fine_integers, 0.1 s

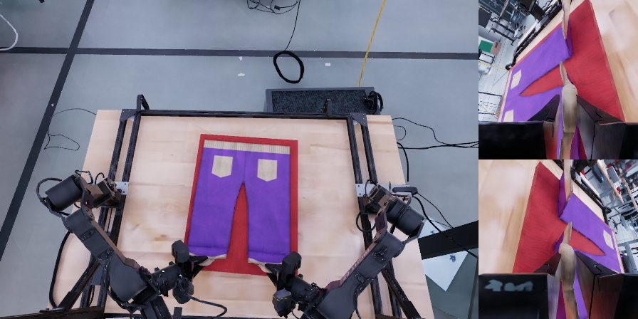R -226 -85 149, 50 71 -50, 72 -2 69, 12. L -212 100 152, 43 -75 -50, -73 5 -69, 12. Camera -274 -15 1020, 40 2 -92, 3 -100 -1
-22588,-8527,14939,-15944,-21922,-15570,1200,-21159,10045,15162,14697,-22236,15282,1199

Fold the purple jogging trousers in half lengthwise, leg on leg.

-22941,-8509,14327,-15790,-22042,-15721,0,-21461,10026,14667,14634,-22266,15399,0
